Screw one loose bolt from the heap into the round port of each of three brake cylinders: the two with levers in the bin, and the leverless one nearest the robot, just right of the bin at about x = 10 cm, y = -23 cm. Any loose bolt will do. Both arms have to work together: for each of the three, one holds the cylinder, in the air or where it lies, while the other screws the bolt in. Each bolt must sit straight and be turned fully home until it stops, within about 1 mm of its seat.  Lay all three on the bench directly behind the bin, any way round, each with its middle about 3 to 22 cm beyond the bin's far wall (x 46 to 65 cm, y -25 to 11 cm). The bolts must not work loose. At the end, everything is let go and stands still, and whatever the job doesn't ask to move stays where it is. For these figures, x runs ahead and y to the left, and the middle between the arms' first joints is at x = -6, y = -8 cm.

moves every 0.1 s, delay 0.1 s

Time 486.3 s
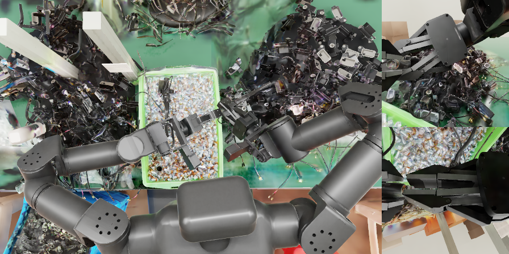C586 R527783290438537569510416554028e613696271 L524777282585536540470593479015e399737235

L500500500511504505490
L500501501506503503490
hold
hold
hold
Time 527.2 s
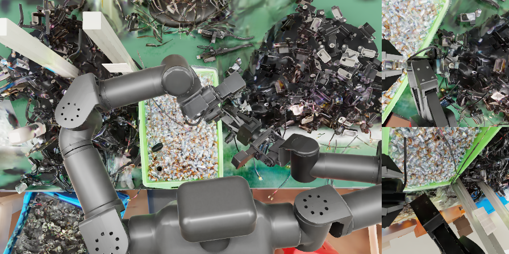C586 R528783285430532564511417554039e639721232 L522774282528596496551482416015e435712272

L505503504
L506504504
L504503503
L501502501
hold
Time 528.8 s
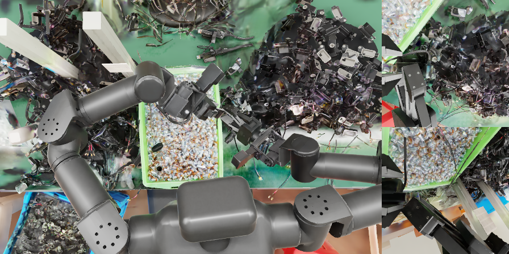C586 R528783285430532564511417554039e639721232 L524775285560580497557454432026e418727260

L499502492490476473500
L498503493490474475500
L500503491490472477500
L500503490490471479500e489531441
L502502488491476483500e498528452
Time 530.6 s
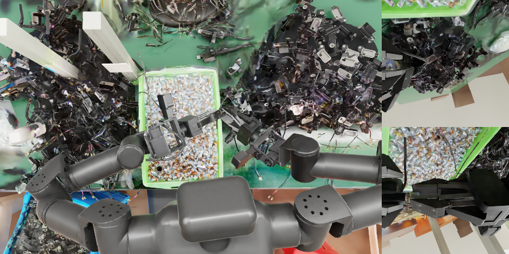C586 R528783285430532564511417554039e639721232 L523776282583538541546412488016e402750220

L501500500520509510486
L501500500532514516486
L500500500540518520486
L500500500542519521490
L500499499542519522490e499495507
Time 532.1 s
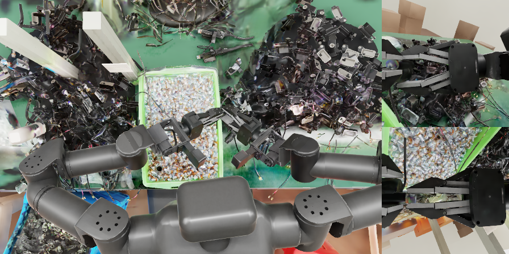C586 R528783285430532564511417554039e639721232 L525776282584535541482590460015e399739233

L499501501542519521490
L499501502543519521490
L499501502543519522490
L499501501543518522490
L500500501542518521490e501494506
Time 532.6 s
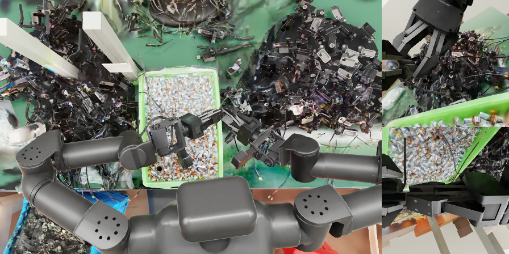C586 R528782285430532564511417554039e639721232 L525777282584536540448573544015e399733238

L500500500500500500486
L500500500500500500486
L500500499511505505486
L500500500506503503490
hold
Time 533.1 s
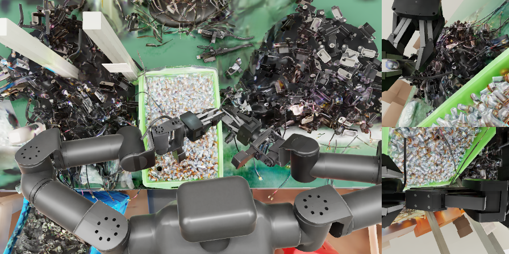C586 R528782285430532564511417554039e639721232 L525777282584536540446553565015e399732239

hold
L500500500500500500514
L500500500500500500514
L500500500500500500512
hold
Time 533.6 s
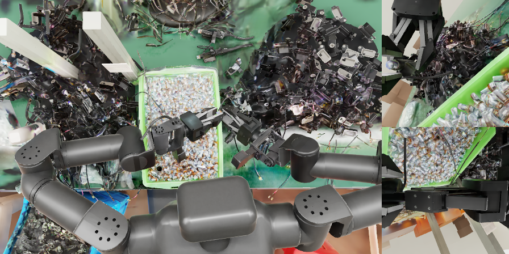C586 R528782285430532564511417554039e639721232 L525777282584536540446553566026e399732239

hold
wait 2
L495498498
L490496495
R494502513497501498490 L490496496491496496500
R487504526493502497490 L494498497482492491500
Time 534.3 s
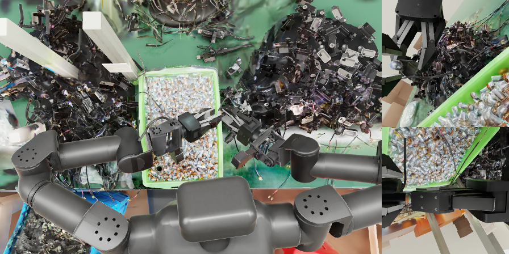C586 R528783285430534563511418556039e638722233 L523775281584536540446555564028e397731237

R478501542491502497490 L495498497474488486500
R474501550489502496490 L494499496467485484500
R473498556490503495490 L493498496465485483500
R473499556489504495490 L494497496466485482500
R472499556488503494490e462515540 L493498497466484483500
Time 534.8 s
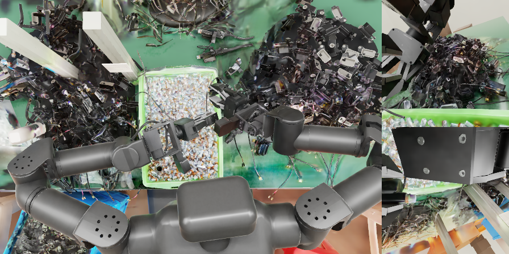C586 R518788306438554557507432573039e628727250 L520774280584536541457590511028e395732232

R472499556488503493490e457512539 L493498496466485483500
R473501556487504492490 L493497496466485483500
R473502555486504491490 L493497497466485483500e496506483
R474503556487504490490 L494497496466485483500e497506483
R474506555487503490490 L493498497466484482500
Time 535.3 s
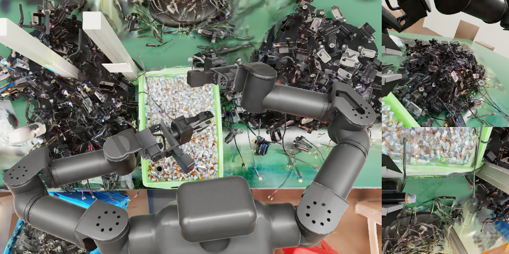C586 R505793331451576541502453588039e604730270 L517773278584536541492583444028e393733225

R478518549488503491490 L493497497466484483500
R481529543489503491490 L493497497466484483500
R490545526493502494490 L494496498467485483500
R496552512497502497490 L493498498466485483500
R502551501 L493498499472487486500
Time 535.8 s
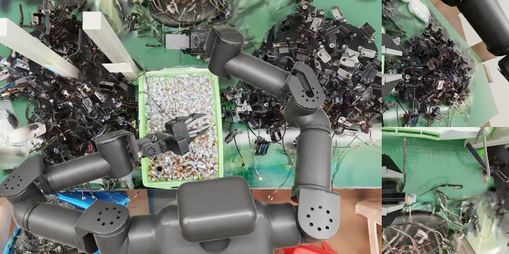C586 R495807351462588528500470595039e574729280 L514772276584536542532529410028e391734220

R500542497e484524489 L494499500478489489500
R500521499e493515493 L496500500489494494500
R500509497 L497501500497498499500
R498499500 L498501501
R498498500 Le501503496
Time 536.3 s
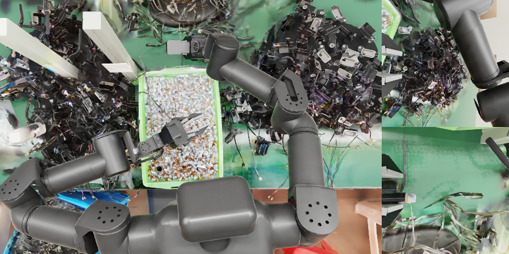C586 R496821350464589527501472596039e568737277 L512771276583536542545500411028e390733218

R498499500 Le501503496
R498499500
hold
hold
hold
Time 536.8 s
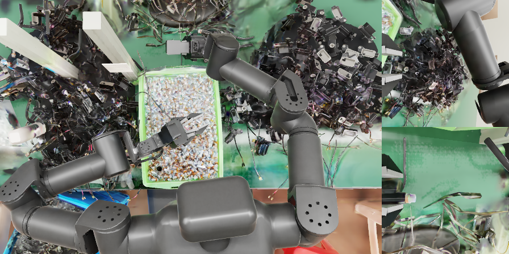C586 R496820350464589527501472596039e568737277 L512771276583537543546500411028e390734217

hold
hold
hold
R500503500
R500506500
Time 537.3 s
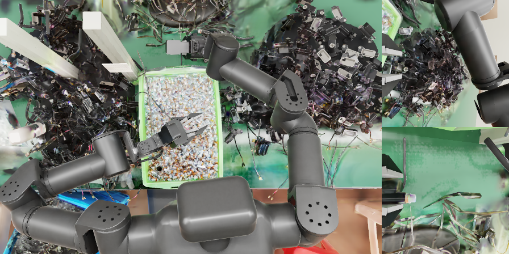C586 R496820350464589527501471596039e568737277 L512771276583537543546500411028e390734217

R501506500
R501507500
R501508500
R501507499
R501506499
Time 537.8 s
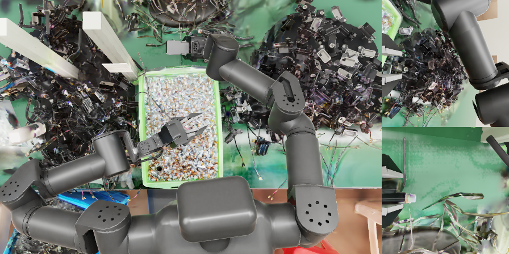C586 R495823350464589527501472596039e566738276 L512771276583537543546500411028e390734217

R501506500
R500507499
R501507499
R501507499
R501506500
